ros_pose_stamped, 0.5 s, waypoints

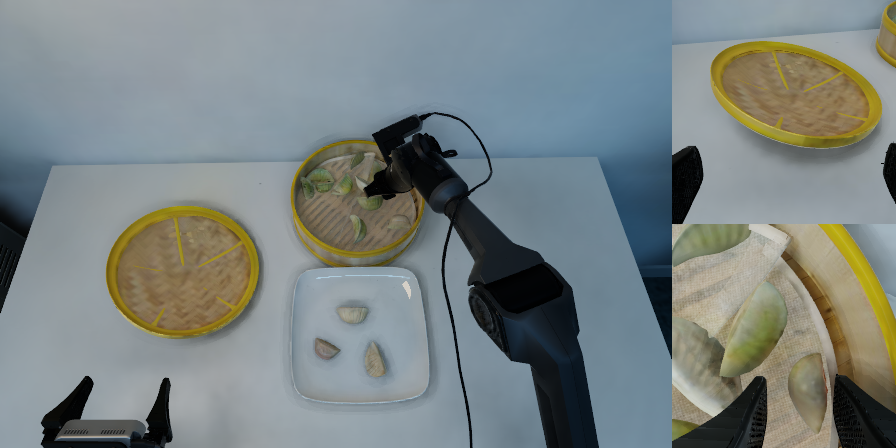R 558 -133 44, 39 0 -92, 35 -93 15, 36. L 174 288 149, 93 -3 -36, -5 -100 -6, 99. Camera 88 -1 773, 46 -1 -89, -4 -100 0
right_pose: {position: {x: 0.5584, y: -0.1332, z: 0.0435}, orientation: {x: 0.961, y: 0.189, z: 0.197, w: 0.037}}
right_gripper: {position: 0.0365}
left_pose: {position: {x: 0.1736, y: 0.2877, z: 0.1486}, orientation: {x: -0.825, y: 0.038, z: -0.564, w: 0.008}}
left_gripper: {position: 0.0994}

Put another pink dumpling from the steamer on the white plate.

right_pose: {position: {x: 0.5617, y: -0.1340, z: 0.0435}, orientation: {x: 0.960, y: 0.188, z: 0.204, w: 0.039}}
right_gripper: {position: 0.0362}
left_pose: {position: {x: 0.1736, y: 0.2876, z: 0.1486}, orientation: {x: -0.825, y: 0.037, z: -0.564, w: 0.008}}
